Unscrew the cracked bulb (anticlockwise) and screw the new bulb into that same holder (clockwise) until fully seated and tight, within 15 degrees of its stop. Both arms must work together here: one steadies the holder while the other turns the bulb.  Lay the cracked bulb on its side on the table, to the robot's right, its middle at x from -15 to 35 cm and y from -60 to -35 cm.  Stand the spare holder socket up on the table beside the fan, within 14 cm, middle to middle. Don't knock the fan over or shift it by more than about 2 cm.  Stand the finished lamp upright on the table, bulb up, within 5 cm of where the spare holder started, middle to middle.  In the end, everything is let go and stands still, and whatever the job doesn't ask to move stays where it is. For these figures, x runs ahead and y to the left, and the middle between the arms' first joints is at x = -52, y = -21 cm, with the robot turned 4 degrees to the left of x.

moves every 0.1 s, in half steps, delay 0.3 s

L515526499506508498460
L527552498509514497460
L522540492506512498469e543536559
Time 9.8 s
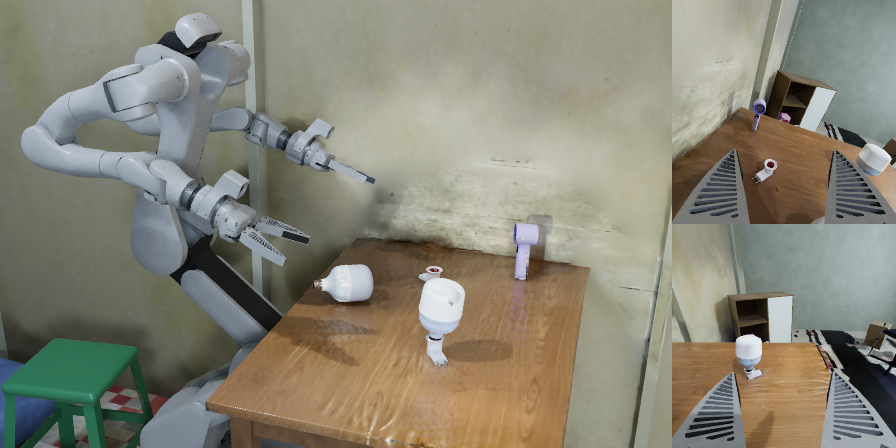C519 R479649635587536466464499407119e335607711 L525647755588533466475470408119e368607802

L524540491507514497494e549530569
L531554493513518495500
L536560493513518495500
L526534495507512497500
L526536495507512497500
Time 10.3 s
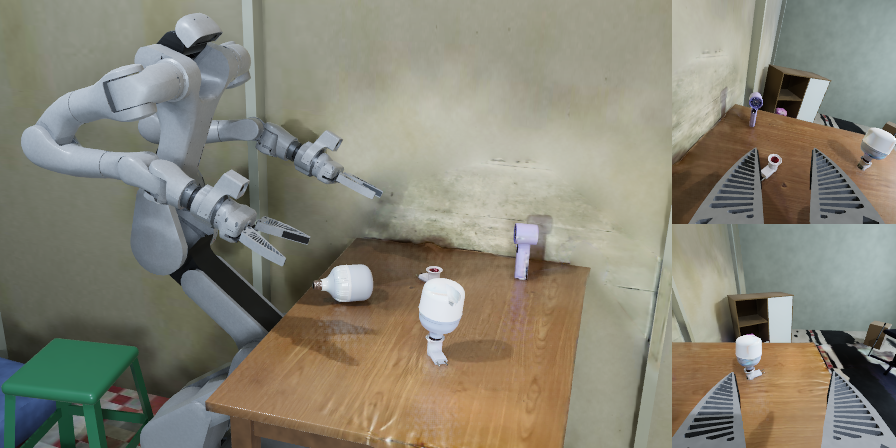C519 R479649635587536466464499407119e335607711 L531660755584535458464478409068e377615811

L530554495511516496500
L537562497513518495500
L526536497509512497500
L528534496509512497500
L534550494509516497500
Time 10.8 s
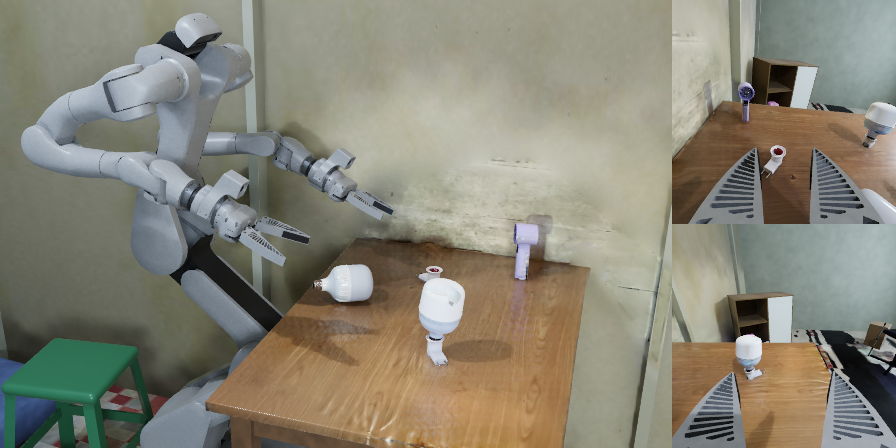C519 R479649635587536466464499407119e335607711 L538673754579537451452487413068e389623819

L539560496511518496500
L528534496509510495500
L531530486505508496500
L540542481506510498500
L545546479507510497500
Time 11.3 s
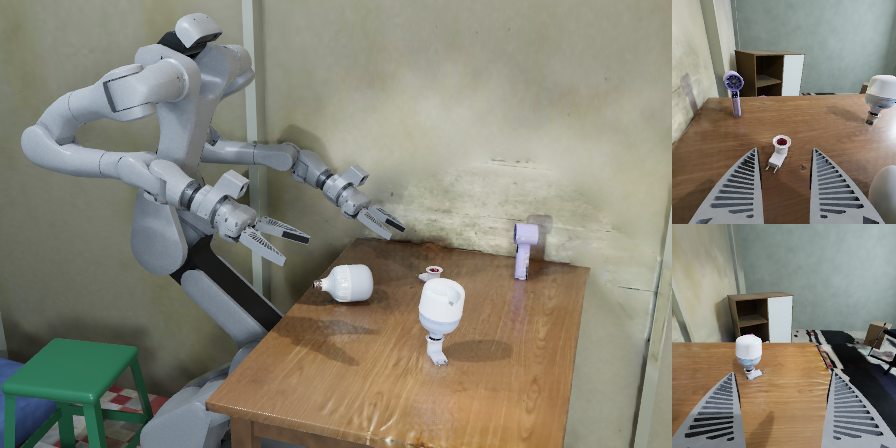C519 R479649635587536466464499407119e335607711 L544685753574540445442495418068e402629823

L533528486505506496500
L529518485
L527518479
L527514481501502497500
L526510488
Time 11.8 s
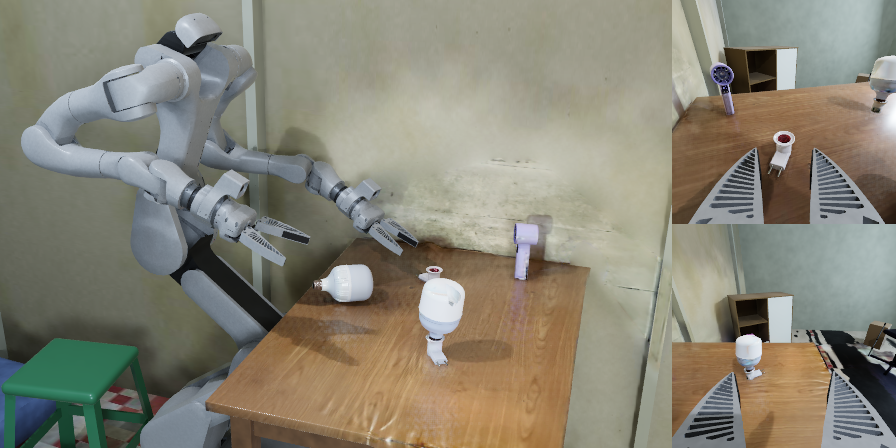C519 R479649635587536466464499407119e335607711 L552695749571541443438499422068e413633823

L520508490
L516506492
L512506493
L511504496
L511504496502502499500
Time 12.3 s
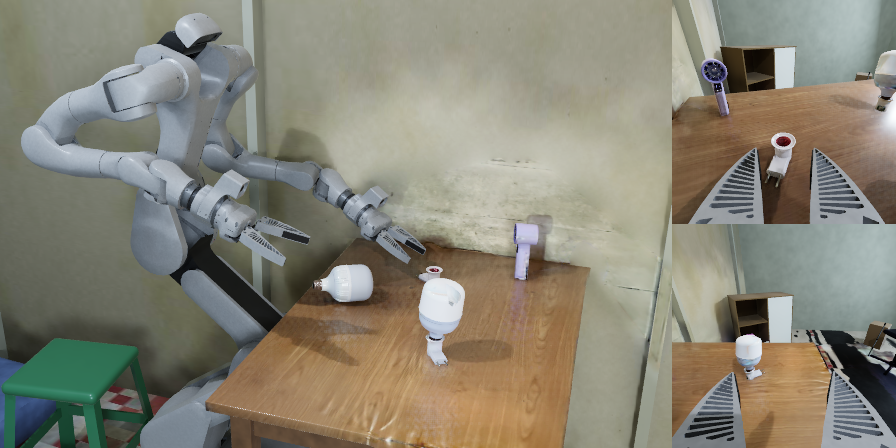C519 R479649635587536466464499407119e335607711 L557698745571541442437500422068e419636822

L511504494
L510506492
L507506495
hold
hold
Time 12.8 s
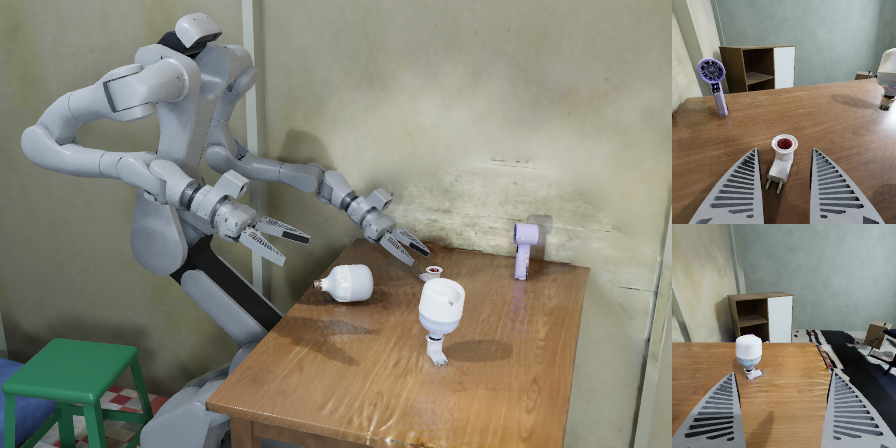C519 R479649635587536466464499407119e335607711 L559699744570541442436500423068e422637821

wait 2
L517508483
L536518470
L546518468
L545514472
L530506484
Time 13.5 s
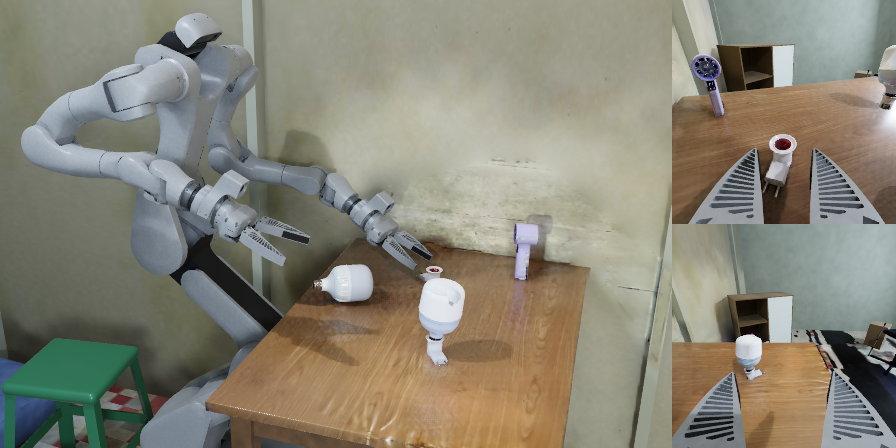C519 R479649635587536466464499407119e335607711 L562702741570542442436500423068e425639819

L522504490
L519508489
L514504493500498500495
L508498499500498500495
L503500501500500500492
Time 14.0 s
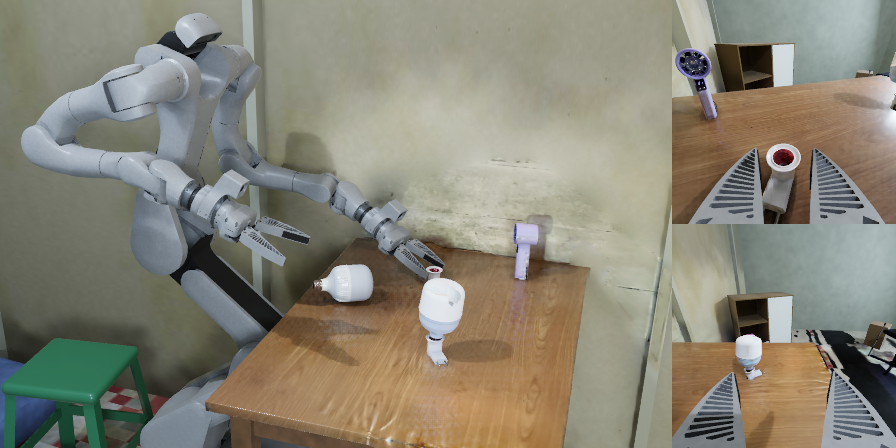C519 R479649635587536466464499407119e335607711 L569705736570541442436500423068e432642815

L501502502500500500492
L501502502500500500492
L500500500500500500492
L500500500500500500492
L500500500500500500492
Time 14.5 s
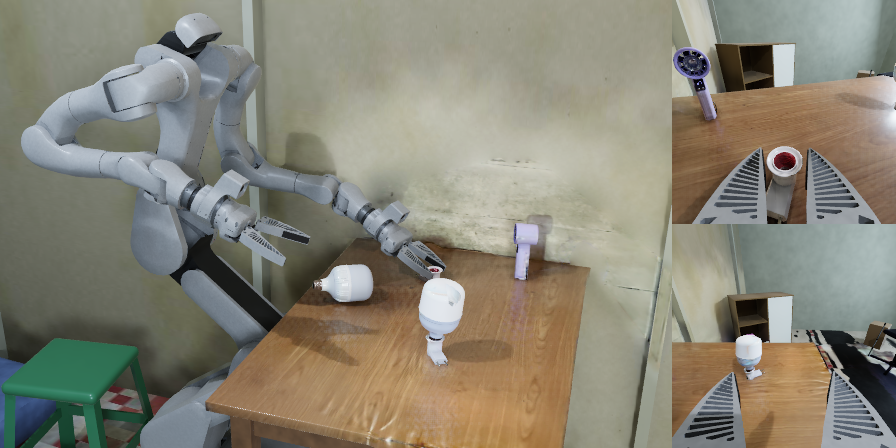C519 R479649635587536466464499407119e335607711 L570705735570541442436501423054e434642815

L500500500500500500492
L500500500500500500495
L500500500500500500495
L500492500500500500506
L500484500
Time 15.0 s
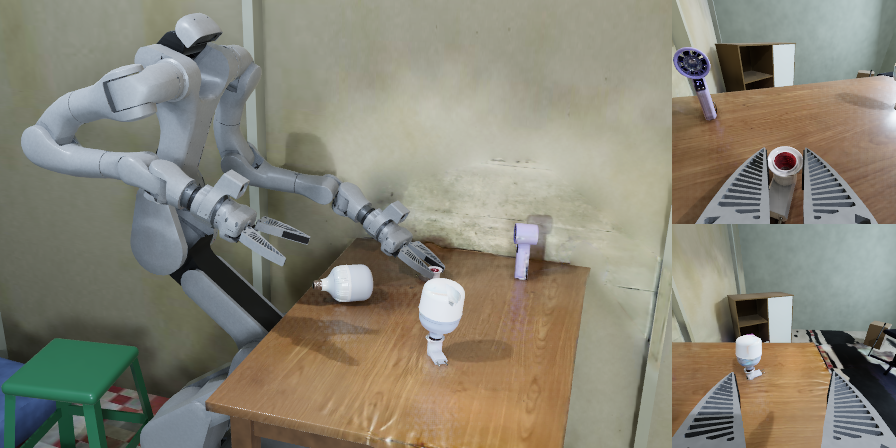C519 R479649635587536466464499407119e335607711 L570705735570541442436501423046e434642815

L499472503
L499462503
L498476501
L496494501
L496504501
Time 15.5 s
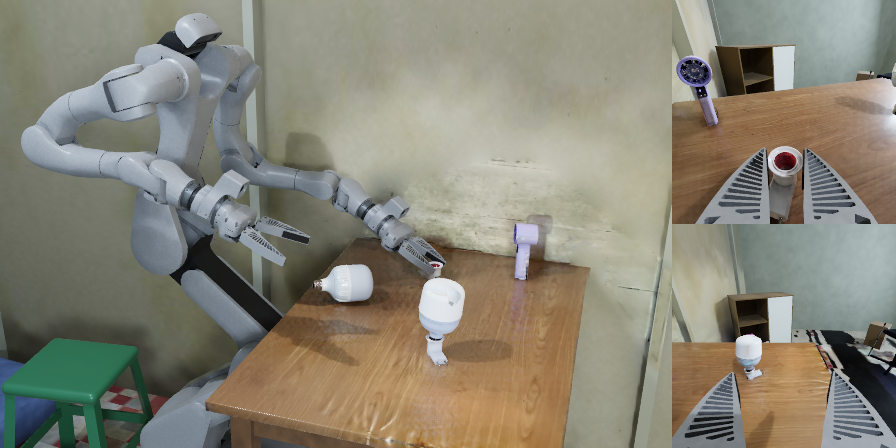C519 R479649635587536466464499407119e335607711 L570699735571541442436501423046e433642815

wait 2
L528498496499494503500
L557496494501488502500
L547492493499492498500
L548490493499492498500
L566490493500488500500
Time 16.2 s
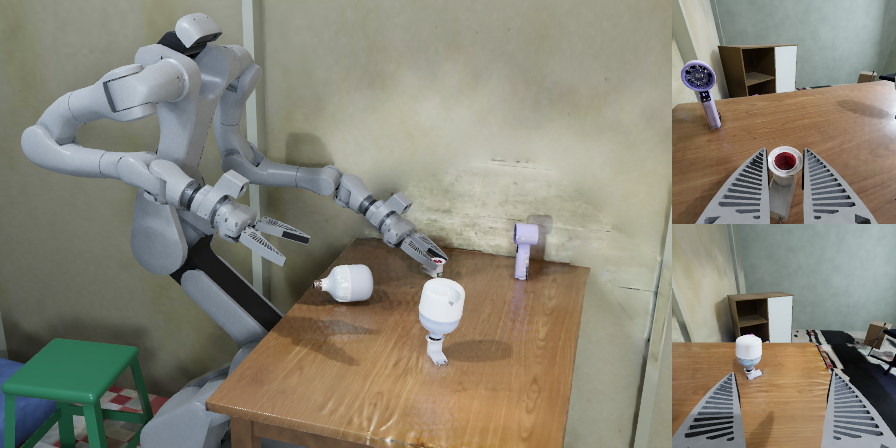C519 R479649635587536466464499407119e335607711 L575699735572542445439500421046e436642814

L571488491500486500500
L573490490502486499500
L575494489502486499500
L573494490500486500500
L570504489500486500500
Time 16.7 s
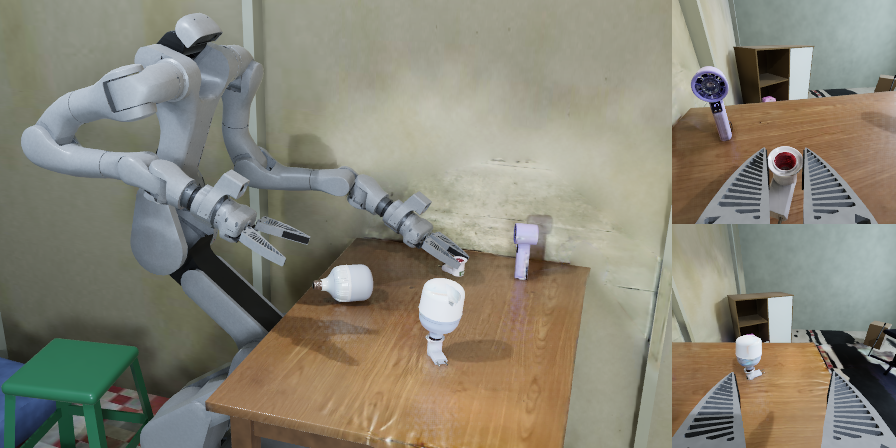C519 R479649635587536466464499407119e335607711 L590697733577542452447500415046e446645806

L566512488499488498500
L558508489499490498500
L538502494499494498500
L530504493501496497500
L526512497
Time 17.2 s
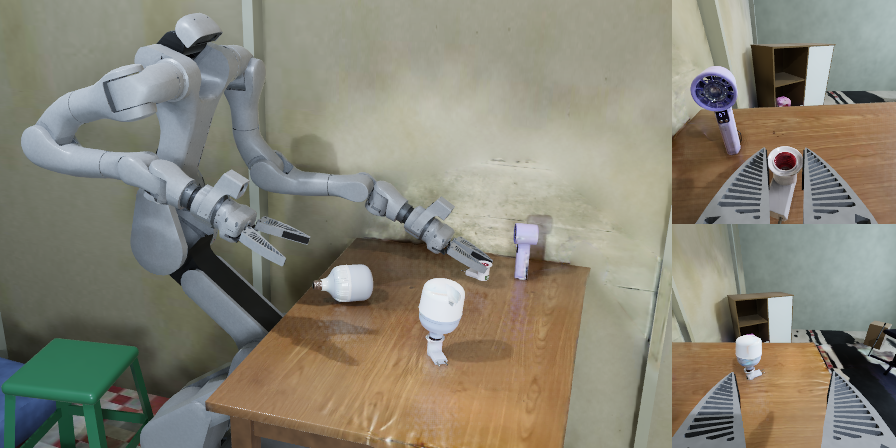C519 R479649635587536466464499407119e335607711 L606700731582542461457500410046e457645797

L524512495500496500500
L520508497
L516504496499496498500
L515504499
L512504498
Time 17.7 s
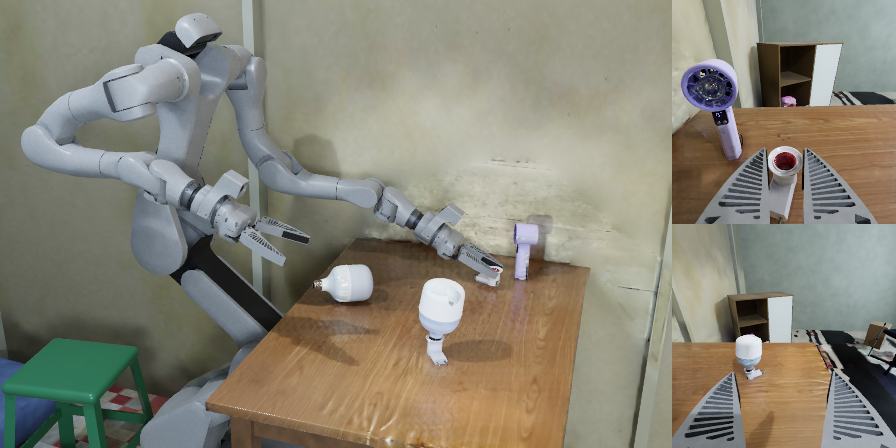C519 R479649635587536466464499407119e335607711 L611703730583543463459500409046e463644793

L512502498
L512502498501498497500
L512502498
L507500497
L504500499
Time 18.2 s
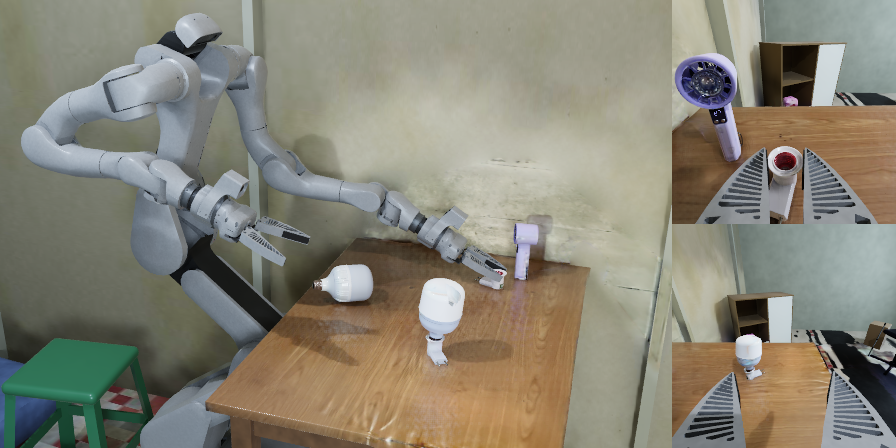C519 R479649635587536466464499407119e335607711 L613705730584542465461500408046e466643791

hold
hold
hold
L502500499502498499521
L500500500502498499521
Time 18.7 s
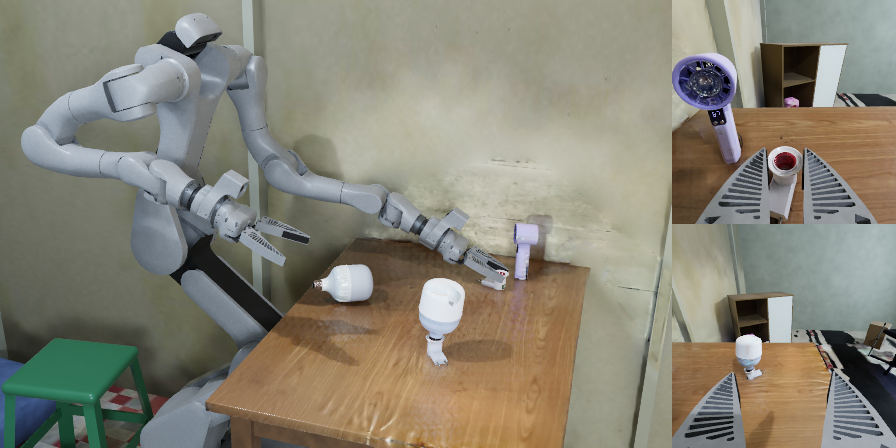C519 R479649635587536466464499407119e335607711 L614705730584541465461500408046e467643791

L500498500500500500513
hold
hold
hold
hold
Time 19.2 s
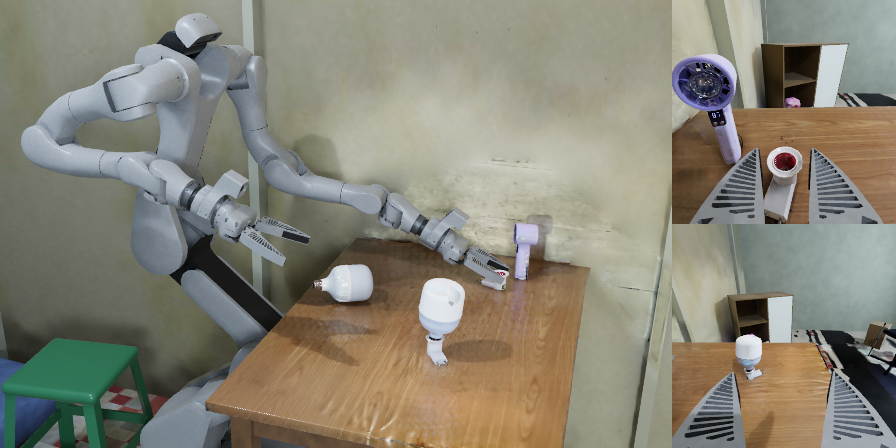C519 R479649635587536466464499407119e335607711 L615705730584541466462501408065e465644791

L472484510
L444464523
L430468511501506502500
L427478493501510502500
L434484488500510500500
L441494468498514501500
L445502450498520501500
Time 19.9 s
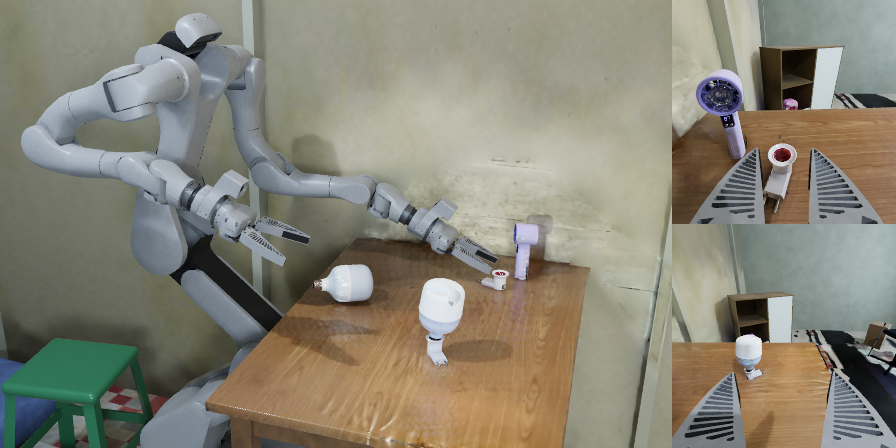C519 R479649635587536466464499407119e335607711 L603697731583541463459501409065e456646796

L452502445500522500500
L454498447500520500500
L456496444499520498500
L456498444497520499500
L456498444497520499500
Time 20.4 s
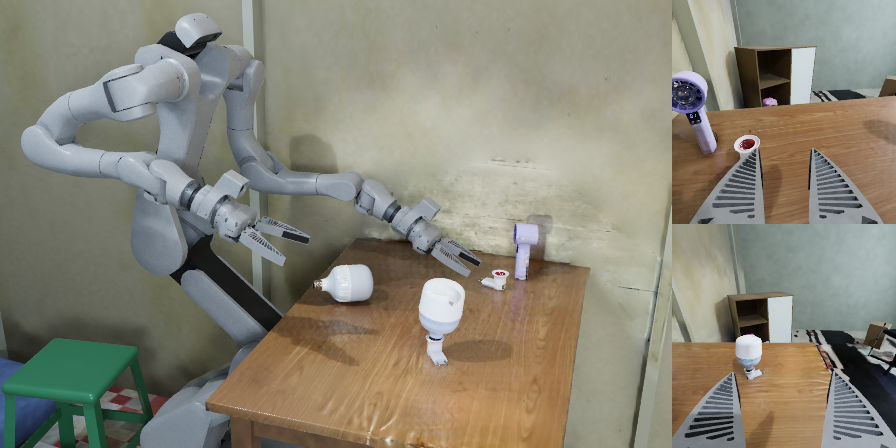C519 R479649635587536466464499407119e335607711 L590697720576541450445501417065e450646800

L455496442499522498500
L458496443499522498500
L458496445499520498500
L458498443499520498500
L458496443499520498500
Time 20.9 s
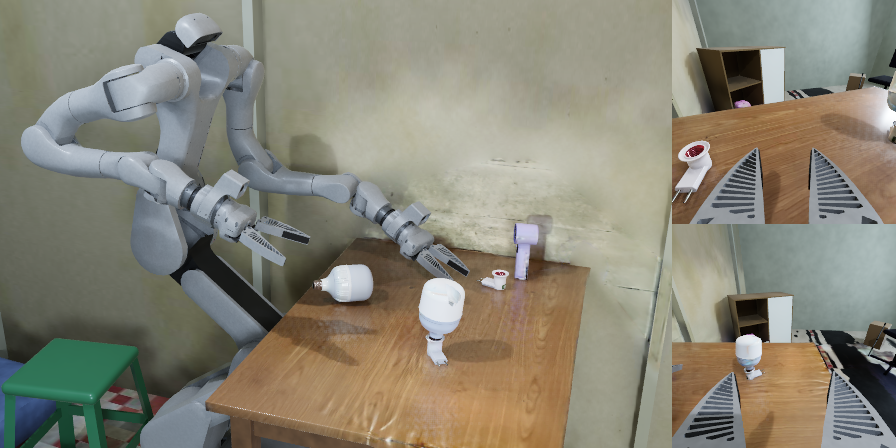C519 R479649635587536466464499407119e335607711 L578697705565541436430500429065e450645803

L458496445499520498500
L458496445499522498500
L461498446499522498500
L461498446499520496500
L460496444499520496500
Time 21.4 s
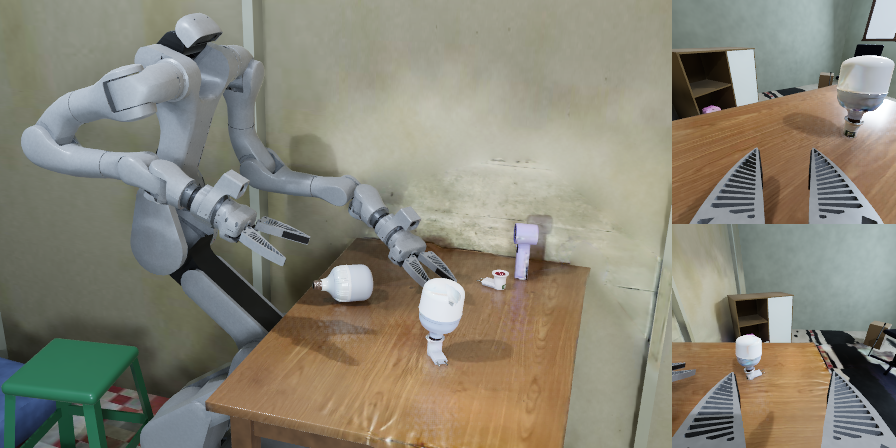C519 R479649635587536466464499407119e335607711 L565697691552540425418499443065e452645803

L460496444499520498500
L464498443499520498500
L468502442499520498500
L473502446499516498500
L487498464499510498500
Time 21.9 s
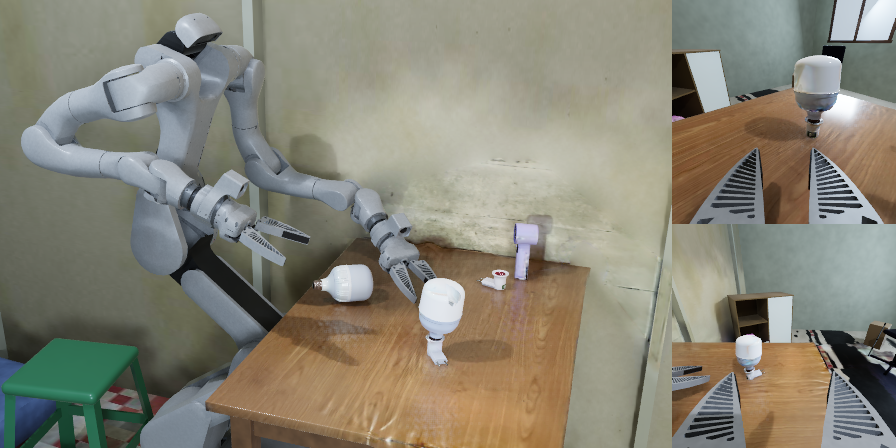C519 R479649635587536466464499407119e335607711 L554697676538539416409499459065e457644801

L495502470499506498500
L501506468
L501506468499504498500
L505504473
L504504477
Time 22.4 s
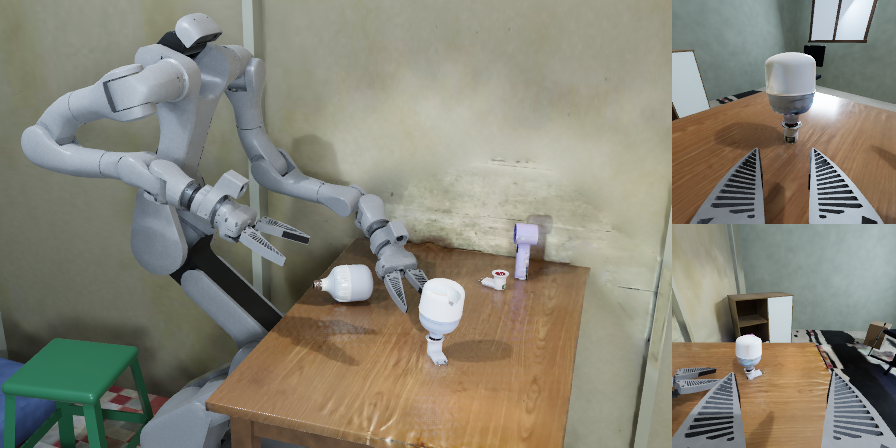C519 R479649635587536466464499407119e335607711 L550699666530539413406499467065e462643797

L502502482499502498500
L503500486
L503500486
L501500487
L502502489499502498500
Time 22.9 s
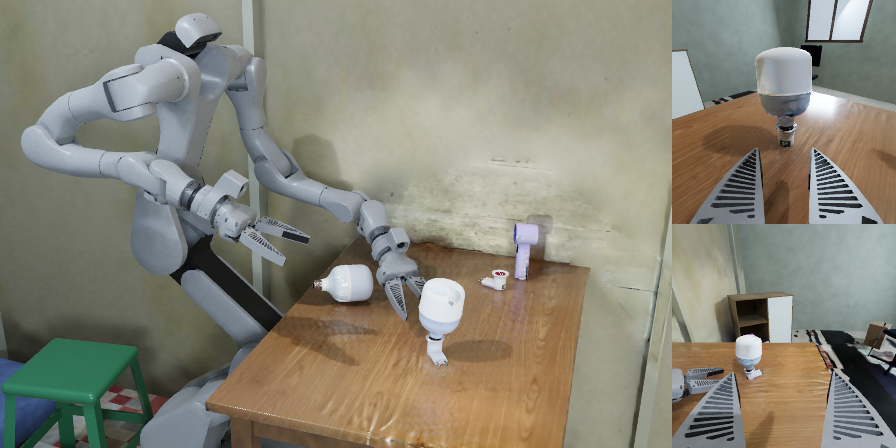C519 R479649635587536466464499407119e335607711 L550701662529538412405500469065e465643793

L502502489
L503498490
L500496494
hold
hold
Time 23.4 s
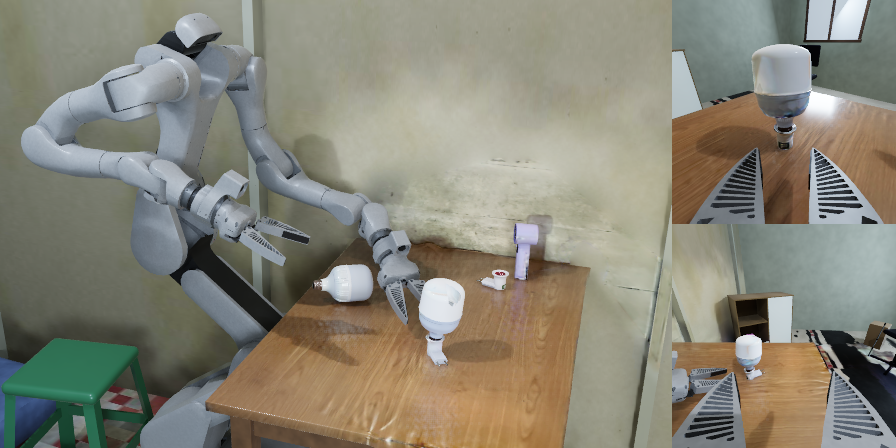C519 R479649635587536466464499407119e335607711 L550702659528538412405500470065e467643791

hold
L507508474
L516518451
L525520440
L528518436
L521508454
L519504459
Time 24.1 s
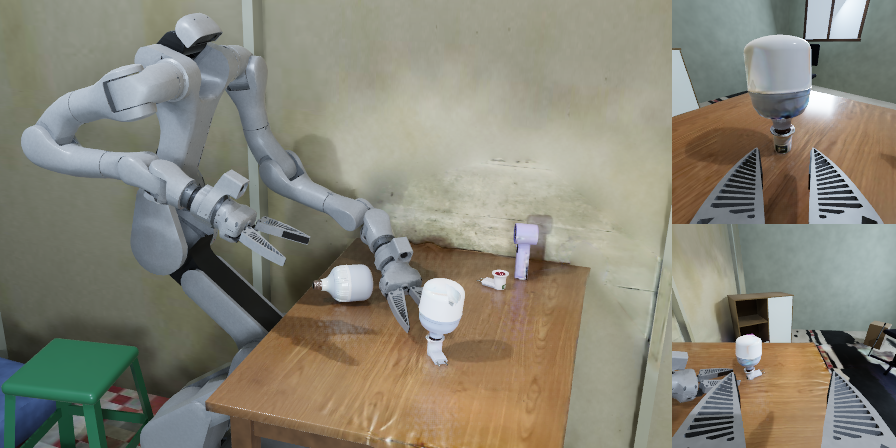C519 R479649635587536466464499407119e335607711 L552706652528538412405500470065e471642785

L519510459
L516508462
L515504471
L512504476
L509502484
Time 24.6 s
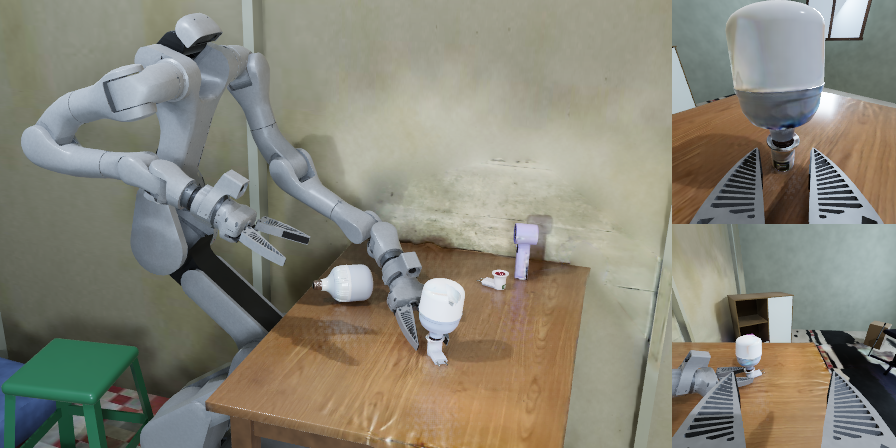C519 R479649635587536466464499407119e335607711 L555709641528538412405500470065e479637773

L507498491499500498460
L505498496500500500460
L504498499500500500460
L502498499500500500466
L500500500500500500466
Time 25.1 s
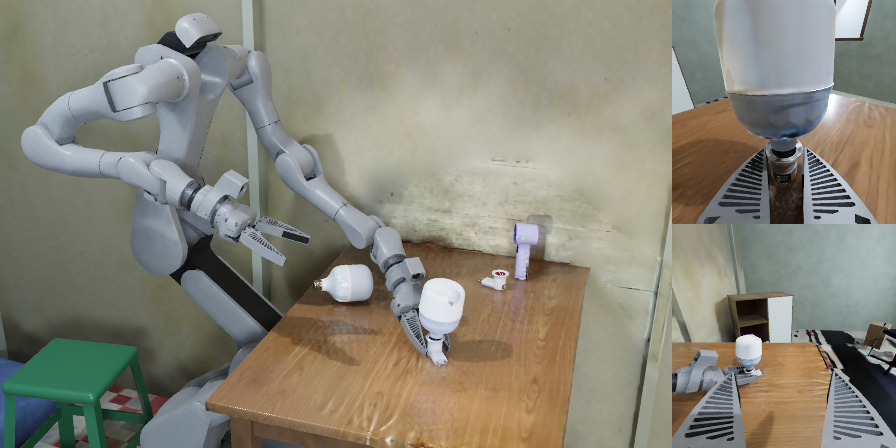C519 R479649635587536466464499407119e335607711 L557710638528538412405500470036e483634768

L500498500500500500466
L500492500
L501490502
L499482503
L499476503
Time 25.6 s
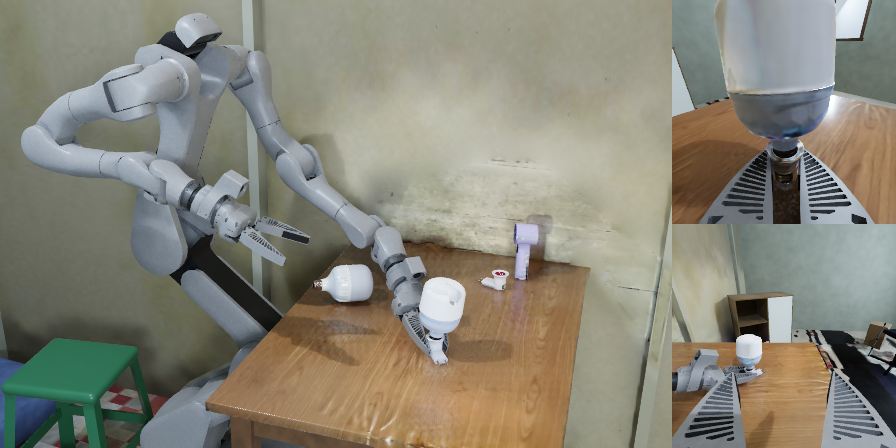C519 R479649635587536466464499407119e335607711 L557709637528538412405500470036e482634768

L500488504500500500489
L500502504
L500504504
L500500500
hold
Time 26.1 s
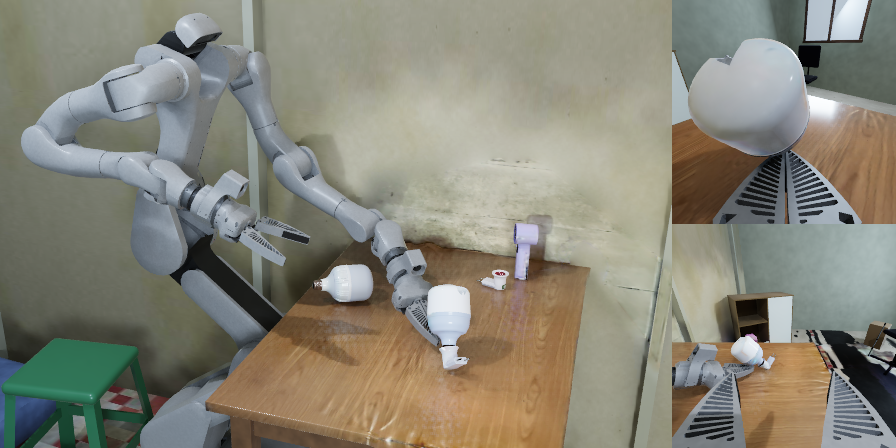C519 R479649635587536466464499407119e335607711 L557706637528538412405500470000e481636770

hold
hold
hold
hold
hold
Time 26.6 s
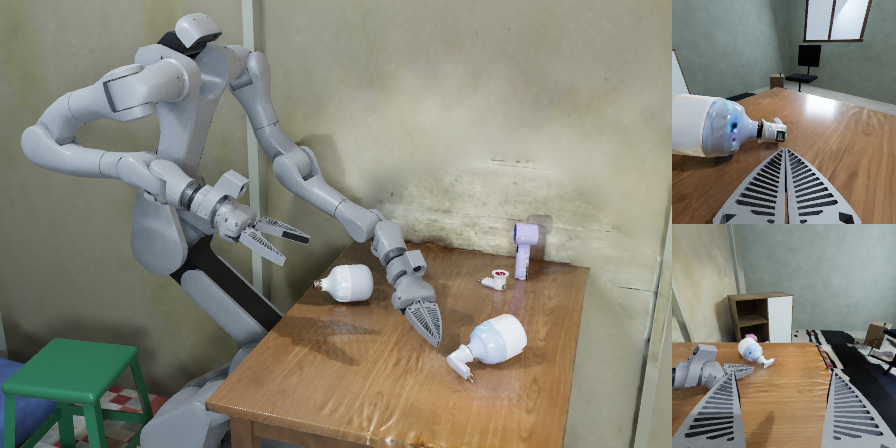C519 R479649635587536466464499407119e336608711 L557706637528538412405500470000e480636771

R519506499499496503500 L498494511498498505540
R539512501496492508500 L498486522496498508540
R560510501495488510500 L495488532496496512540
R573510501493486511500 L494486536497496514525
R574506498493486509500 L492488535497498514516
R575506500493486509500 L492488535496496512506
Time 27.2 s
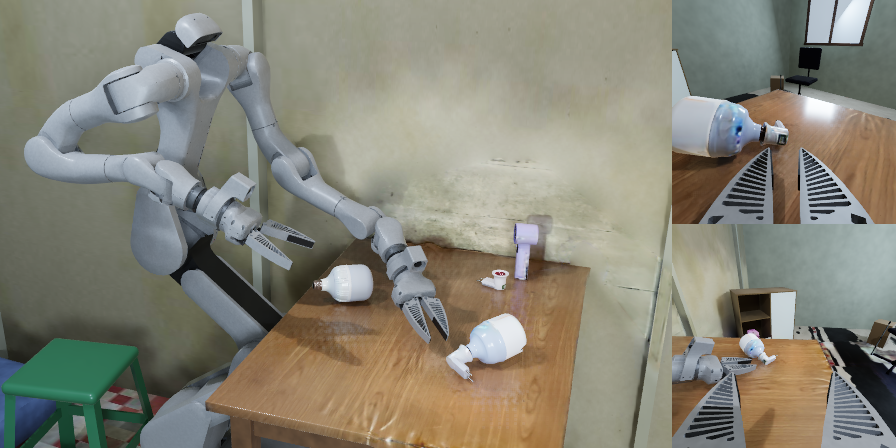C519 R485652635586541470469496405119e341618704 L557702641528536411405496469045e478638774

R577510499493486509500 L492486537495496515500
R576508497493486509500 L490486536495496515500
R575510496493486511500 L492486537497496514500
R576510497493486511500 L489484538495498515500
R576508497493486509500 L491484538495496515500
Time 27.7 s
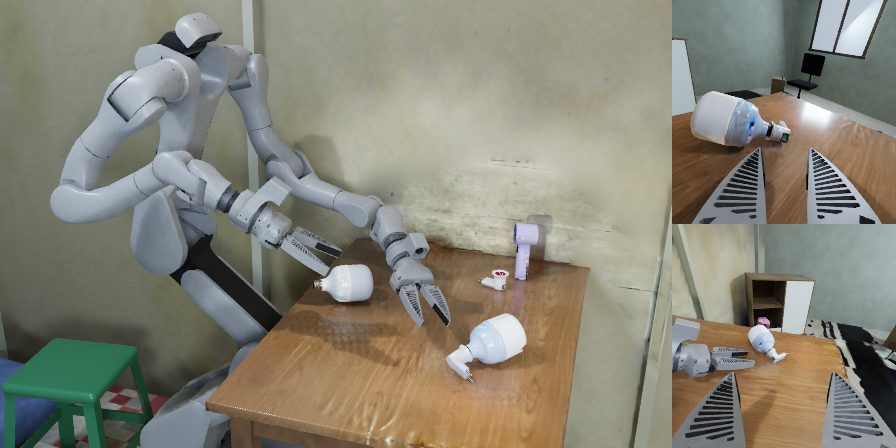C519 R502657635585548478481489402119e360639684 L556697649527535410407484466059e473641781

R574510498493486511500 L490486536497496514500
R574512498493486511500 L489484534495498515500
R574508494493488511500 L492484535495498515500
R573510494493488511500 L492484535497496514500
R574510492494488513500 L489484534496496512500
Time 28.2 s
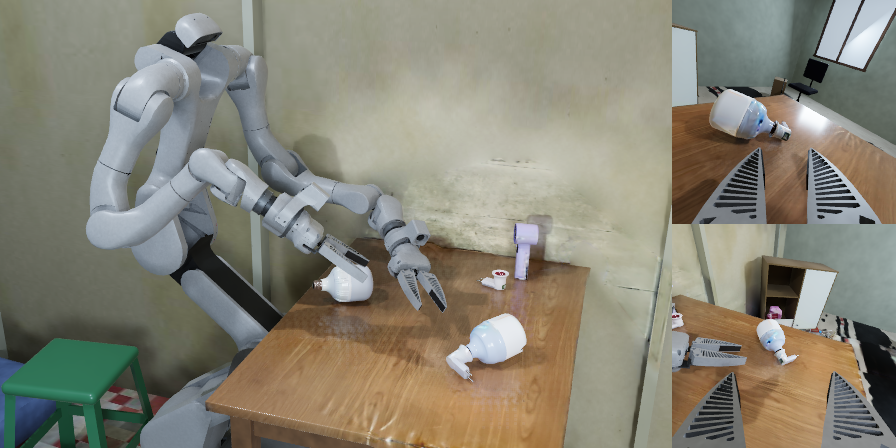C519 R520662636581557486495483402119e383647664 L555692658525534409411471465059e468643788

R570510487492488514500e582454371 L488486532494498513500
R571508480490490514500e586448387 L492494518497500510500
R576508476488490513500e592448410 L493500505
R578498469488490509500 L496500500
R578498480493488509500
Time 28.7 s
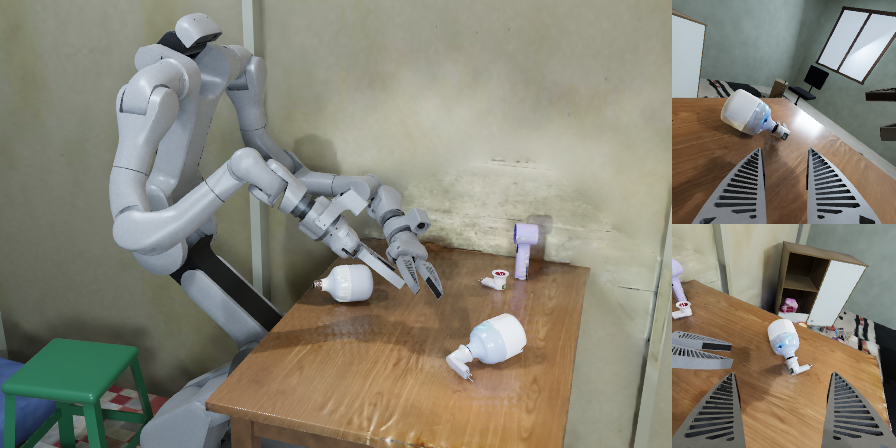C519 R536669639576565495510481402119e403642644 L554688666524533409415461463059e466643792

R578500486493488509500 L496500500
R579494483492490507500 L496500500
R579498483494490507500
R579502483494492507500e571442474
R574500485495492504500e563446481
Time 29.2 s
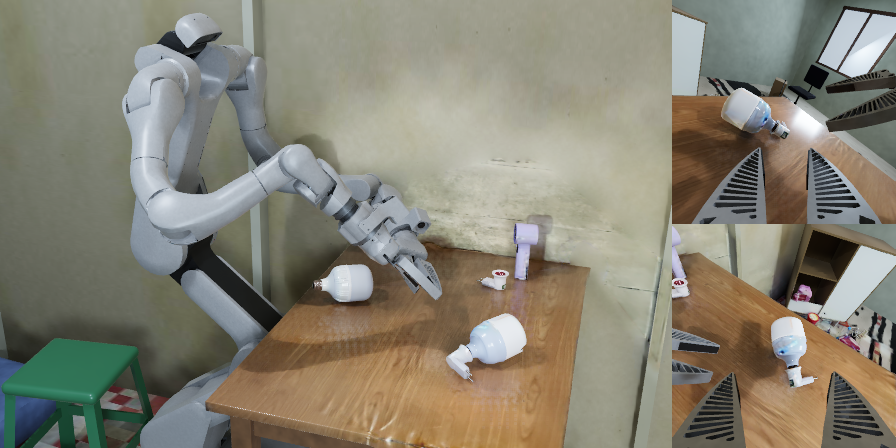C519 R553674637568574499524477406119e422631631 L554688666524533409415461464059e466643792

R554484480
R540494487497498499500
R532514501
R531510503
R527508503
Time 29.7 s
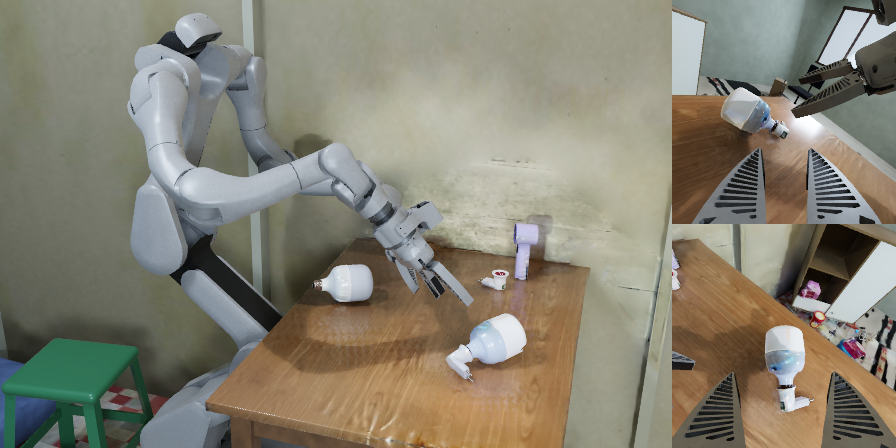C519 R566678635564577500531475408119e435622627 L554688666524533409415461464059e466643793

R520508503500498500500e516486496
R518504502e515484494
R520494490
R515498494
R513502501
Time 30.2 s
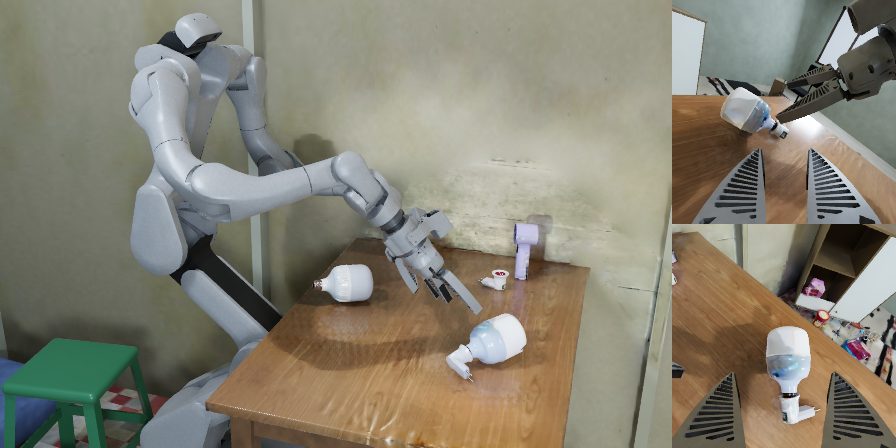C519 R571682636563578501532475409119e439620629 L554688666524533409415461464059e465643793

R513502501500498500500
R511502502
R511498500
R507496502
R505496502
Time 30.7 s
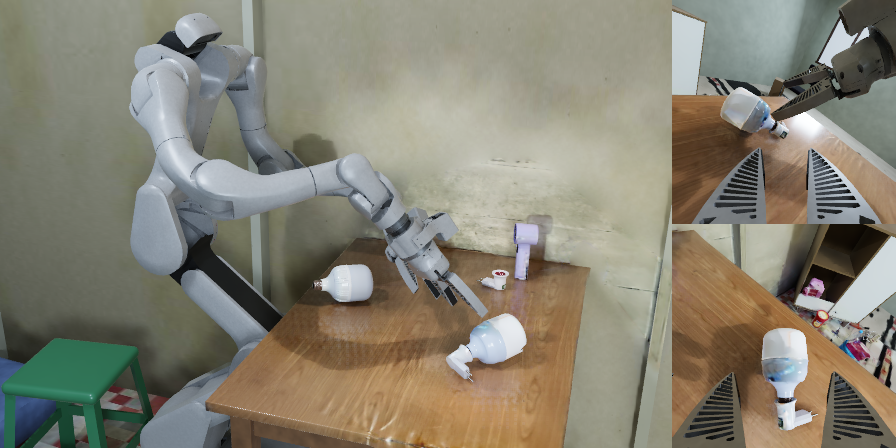C519 R573684635563578501532475409119e441619629 L554688666524533409415461464059e465643793

R505496502
R503496501
R503496501
R503496501
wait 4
R517522500
